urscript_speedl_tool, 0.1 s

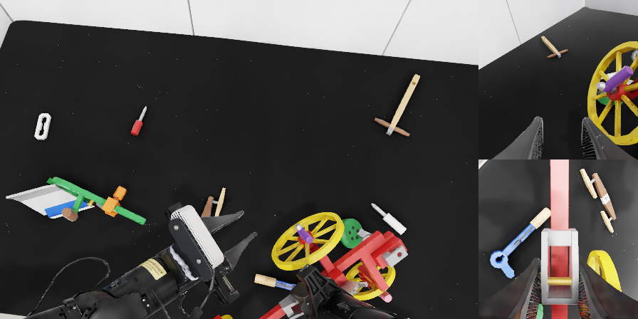R 89 637 43, -39 85 34, -54 -52 66, 23. L 3 611 135, 73 39 56, 56 13 -82, 28. Camera 800, 0 93 36, 100 0 0

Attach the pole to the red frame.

speedl(in_tool([-0.127, 0.066, -0.005, -0.10, -0.25, 0.69]), a=5) # right
rq_move(255) # right
speedl(in_tool([-0.088, -0.017, -0.030, 0.23, -0.13, 0.58]), a=5) # left
rq_move(183) # left
